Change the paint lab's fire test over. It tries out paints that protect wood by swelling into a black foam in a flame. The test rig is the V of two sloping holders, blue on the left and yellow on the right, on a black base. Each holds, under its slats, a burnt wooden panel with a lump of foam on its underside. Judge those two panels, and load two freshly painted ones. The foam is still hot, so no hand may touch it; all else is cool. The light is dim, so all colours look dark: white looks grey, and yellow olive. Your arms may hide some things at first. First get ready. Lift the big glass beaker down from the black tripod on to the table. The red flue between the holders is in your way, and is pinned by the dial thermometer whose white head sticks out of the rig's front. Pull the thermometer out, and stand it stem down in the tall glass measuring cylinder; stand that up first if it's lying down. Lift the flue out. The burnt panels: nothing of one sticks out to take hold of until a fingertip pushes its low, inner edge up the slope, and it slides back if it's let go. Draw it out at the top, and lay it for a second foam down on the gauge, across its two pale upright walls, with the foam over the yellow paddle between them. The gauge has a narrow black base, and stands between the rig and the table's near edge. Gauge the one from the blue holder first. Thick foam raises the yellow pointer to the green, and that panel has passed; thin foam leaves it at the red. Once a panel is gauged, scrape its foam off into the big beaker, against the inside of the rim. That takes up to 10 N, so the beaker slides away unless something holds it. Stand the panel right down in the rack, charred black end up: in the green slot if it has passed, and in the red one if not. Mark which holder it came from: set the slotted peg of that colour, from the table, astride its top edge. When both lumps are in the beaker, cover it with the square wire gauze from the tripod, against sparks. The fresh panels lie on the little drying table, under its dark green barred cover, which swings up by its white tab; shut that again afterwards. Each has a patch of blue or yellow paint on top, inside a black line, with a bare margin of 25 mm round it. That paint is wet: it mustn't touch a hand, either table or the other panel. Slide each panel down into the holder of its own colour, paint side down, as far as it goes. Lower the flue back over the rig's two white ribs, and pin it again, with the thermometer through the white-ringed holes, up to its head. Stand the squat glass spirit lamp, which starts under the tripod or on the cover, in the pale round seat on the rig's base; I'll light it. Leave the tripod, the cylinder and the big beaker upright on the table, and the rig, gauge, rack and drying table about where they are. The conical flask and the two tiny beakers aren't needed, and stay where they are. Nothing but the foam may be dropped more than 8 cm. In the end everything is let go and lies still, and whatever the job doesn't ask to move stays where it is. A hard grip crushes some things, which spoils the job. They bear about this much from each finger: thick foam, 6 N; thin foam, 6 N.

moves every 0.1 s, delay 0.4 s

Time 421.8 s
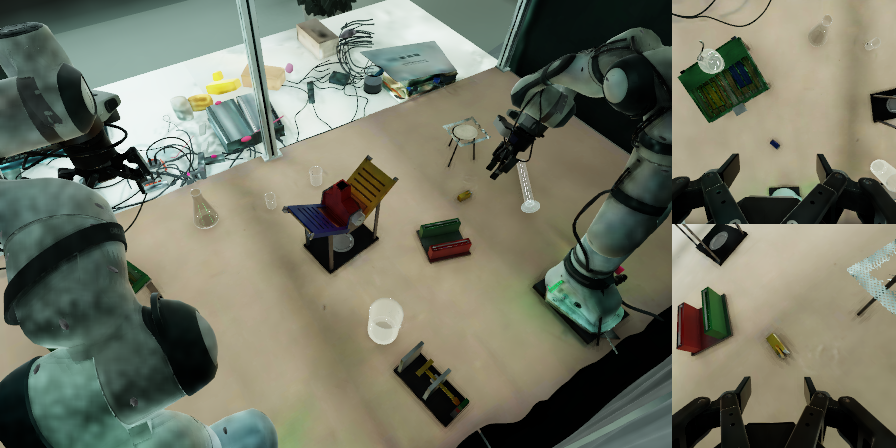C553 R634767501451584476514535593064e665625432 L391669389503600495589499545088e439620286

R529495509489521482500
R529496511489521482500
R529497512489521482500
R529498512489521482500
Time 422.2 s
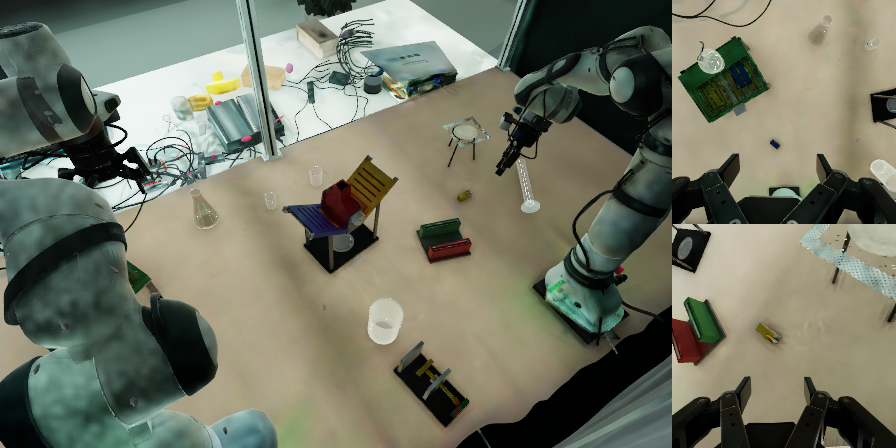C553 R641765502459588476538540583064e667624430 L391669389503600495589499545088e439620286

R530500511488521481500
R531502511487521481500
R532505511486520480500
R533507512486520480500
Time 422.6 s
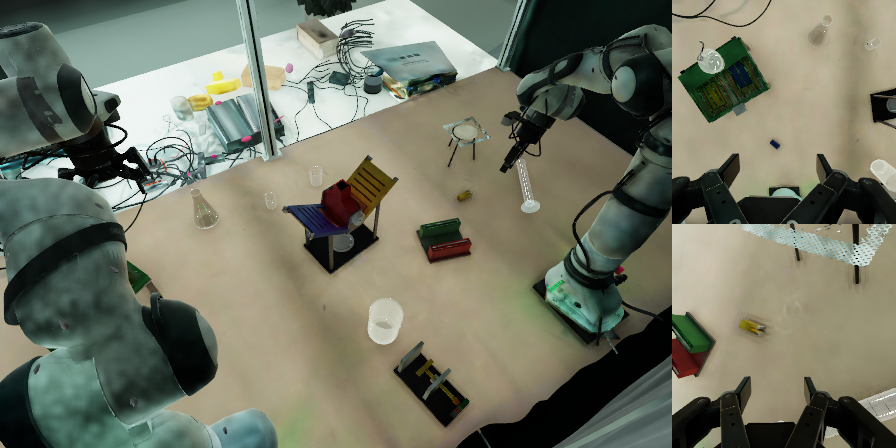C553 R647765503466591476561540568064e667624430 L391669389503600495589499545088e439620286

R534509513485520480500e482516529
R534509513485520479500e482518530
R535510513485520479500
R535510513485521480500
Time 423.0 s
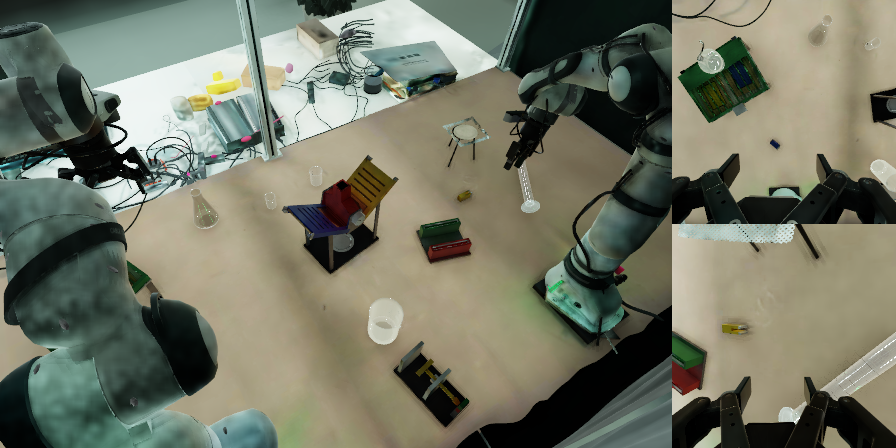C553 R653765505473593474579537548064e666625432 L391669389503600495589499545088e439620286

R535510513485521480500
R529508511488514484500
R529507510489513484500
R528506509489512485500
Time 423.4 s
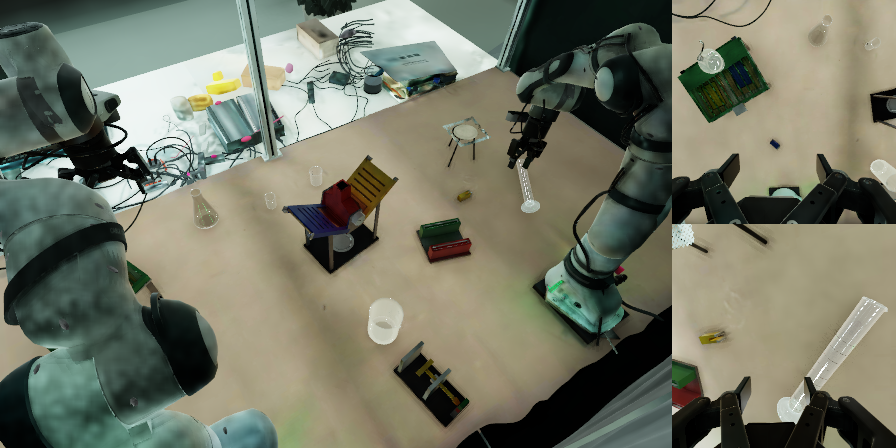C553 R659767507480593468592529526064e663628437 L391669389503600495589499545088e439620286

R528505508489512485500
R525503507491509488500
R524503507492508489500
R523502506492507489500
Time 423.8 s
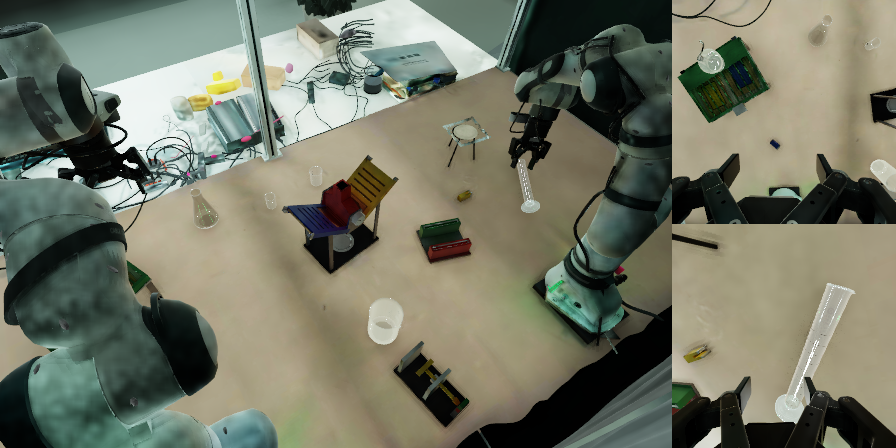C553 R664769509484592463598520507064e659632442 L391669389503600495589499545088e439620286

R523502505491508489500
R523502506491508488500
R523502506491508489500
R521502505493506490500
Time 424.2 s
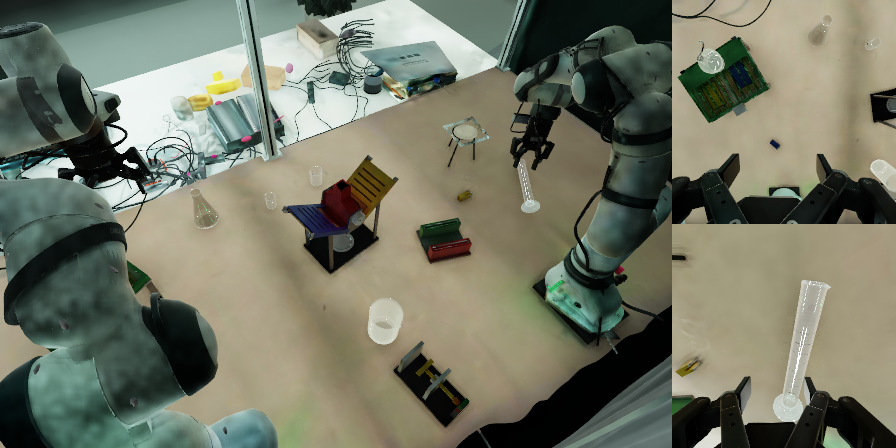C553 R667771510487591460599513497064e657635446 L391669389503600495589499545088e439620286

R518501504494503492500
R515500503494502494500
R514499502495501494500
R514498503495501495500
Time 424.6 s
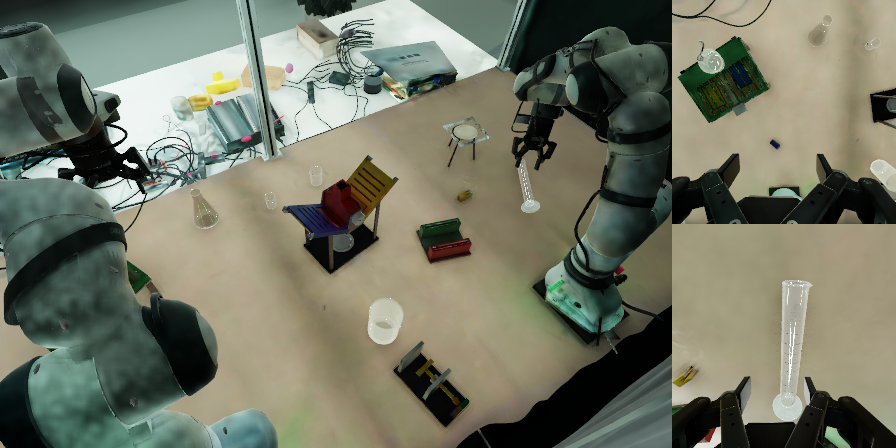C553 R670771511489590457599507488064e656637448 L391669389503600495589499545088e439620286

R513498502495500495500
R512499502496500496500
R509500502497500497500
R505501501
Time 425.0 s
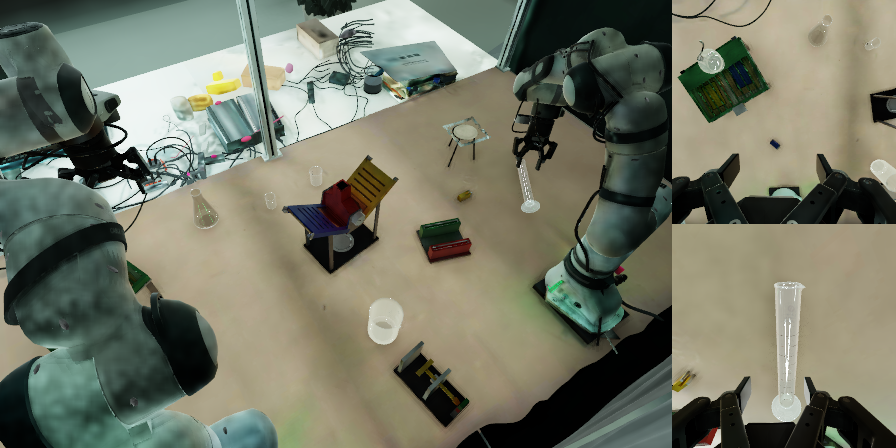C553 R671772511490589456599505486064e656638450 L391669389503600495589499545088e439620286

hold
hold
R498499499
R498499499
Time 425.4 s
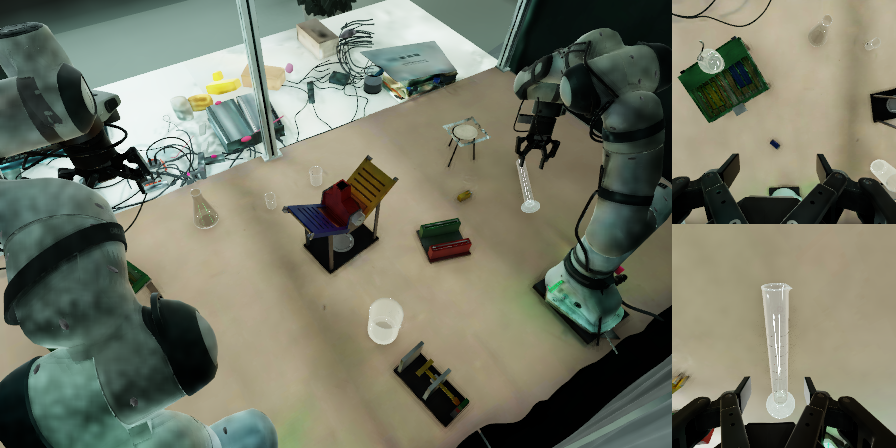C553 R674771511492588453599501485064e655639451 L391669389503600495589499545088e439620286

R498499499
R498499499
R498499499
R498499499
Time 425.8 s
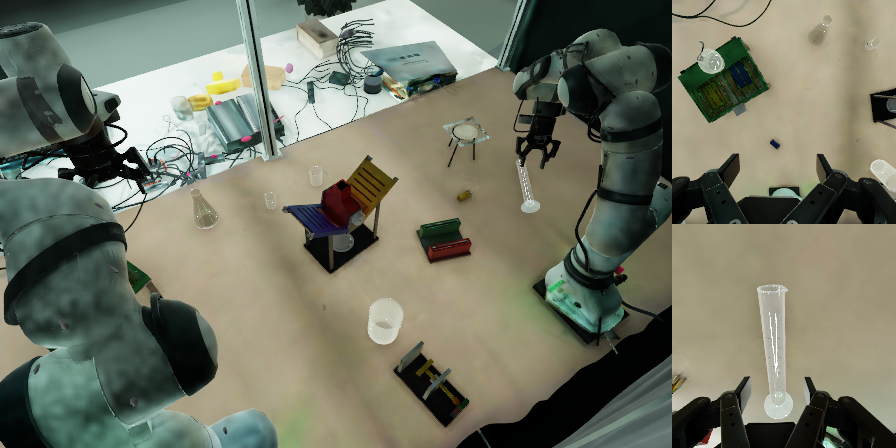C553 R674772512493588452599500486064e655640452 L391669389503600495589499545088e439620286

R498499499
R498499499
R498499499
R499499499
hold
R497508495
R494517490
R494525486
R495529485
R497530488
R499524493
R499522496
R500521498
R500521498
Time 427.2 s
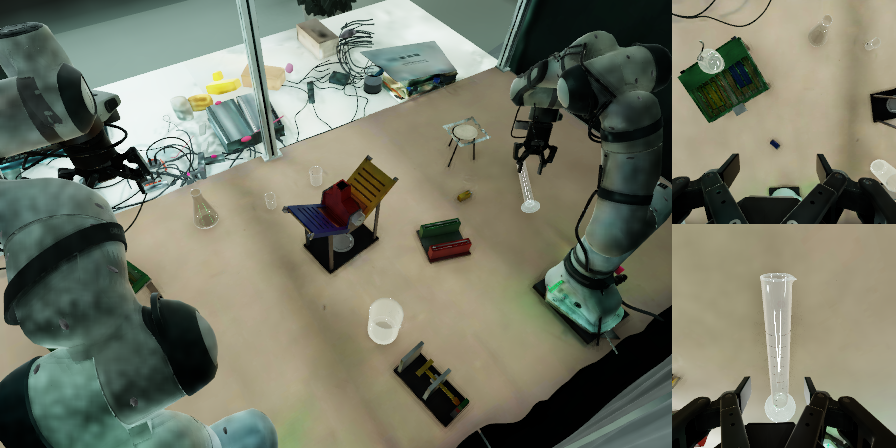C553 R672776507494587451599500487064e654640452 L391669389503600495589499545088e439620286

R500521498
R500521498
R500521498
R500521499
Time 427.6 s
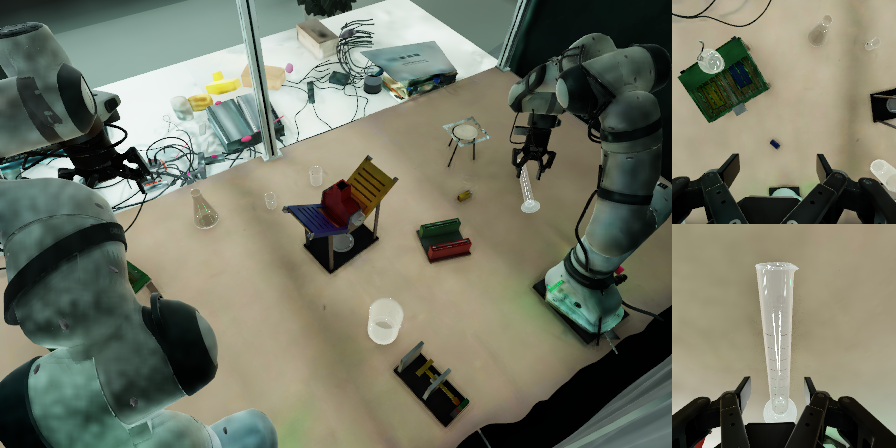C553 R672779505494587451599500487064e654641452 L391669389503600495589499545088e439620286

R501518500
R502515501
R502513503
R502512503
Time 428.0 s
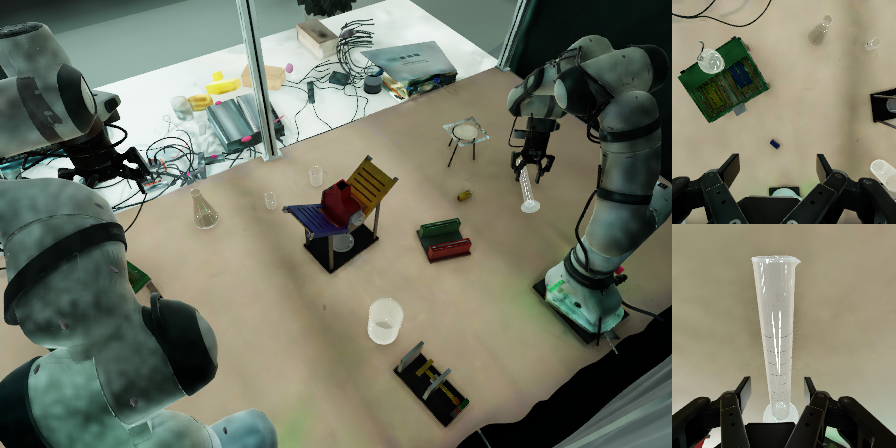C553 R672782503494587451599499486064e653641453 L391669389503600495589499545088e439620286

R502512503
R502512503
R502510502
R502507502
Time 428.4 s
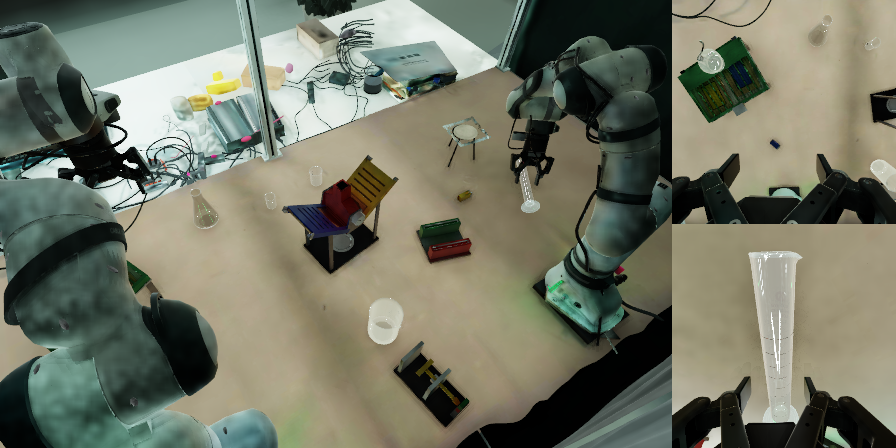C553 R671783503494587451599499486064e653642453 L391669389503600495589499545088e439620286

R502503501500500500460
R501500501500500500460
R501498502500500500460
R500498502500500500460
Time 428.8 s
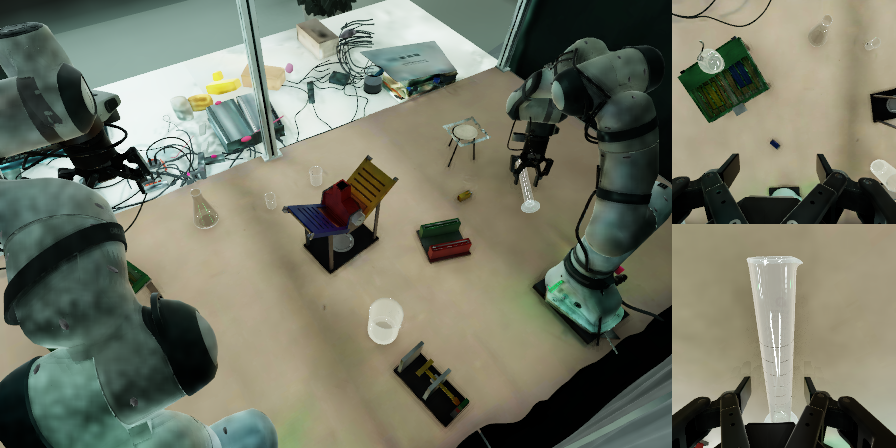C553 R671786503493588452599501486064e652643454 L391669389503600495589499545088e439620286

R500498502500500499460
R500498502500500499467
R500498502500500499469
R500498502500500499469
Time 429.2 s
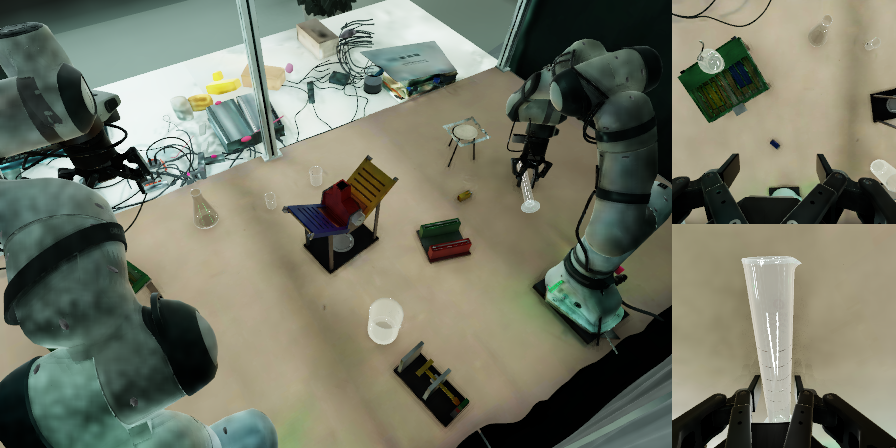C553 R672787503493588452599501486037e652643455 L391669389503600495589499545088e439620286

R499498501500500499469
hold
hold
hold
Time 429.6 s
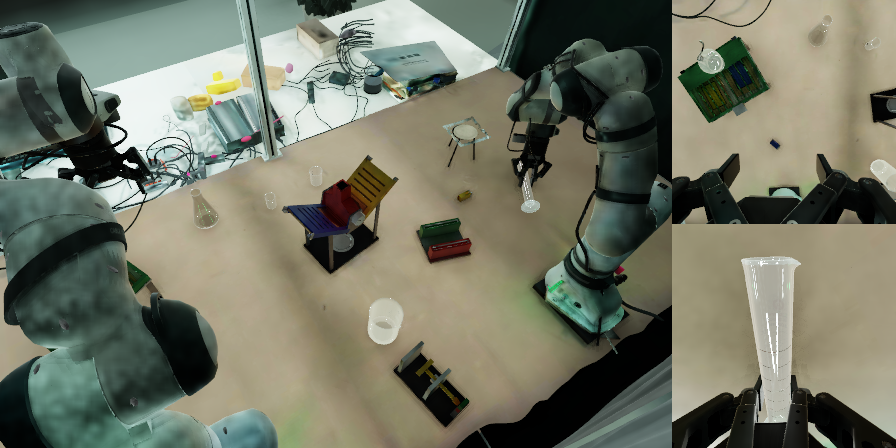C553 R672787503492588453599501486031e652643455 L391669389503600495589499545088e439620286

hold
hold
R501499498
R501500498
